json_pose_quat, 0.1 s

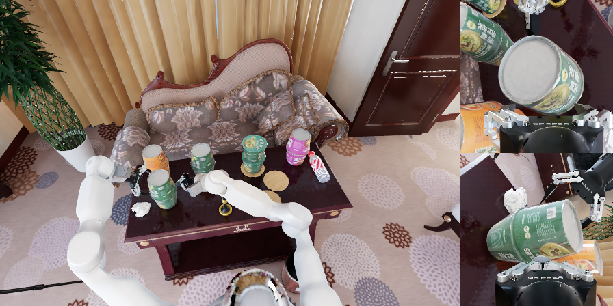R 642 289 156, 43 72 -55, 52 30 80, 0. L 653 413 150, 29 -43 -85, -88 23 -42, 102. Camera -86 43 1111, 69 -3 -72, -8 -100 -3
{"right": {"position": [0.642, 0.289, 0.156], "rotation": [0.059, 0.356, 0.804, 0.473], "gripper": 0.000}, "left": {"position": [0.653, 0.413, 0.150], "rotation": [0.006, 0.560, -0.783, 0.270], "gripper": 0.102}}

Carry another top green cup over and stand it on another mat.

{"right": {"position": [0.639, 0.303, 0.159], "rotation": [0.061, 0.356, 0.804, 0.473]}, "left": {"position": [0.652, 0.396, 0.152], "rotation": [0.005, 0.556, -0.787, 0.267], "gripper": 0.093}}
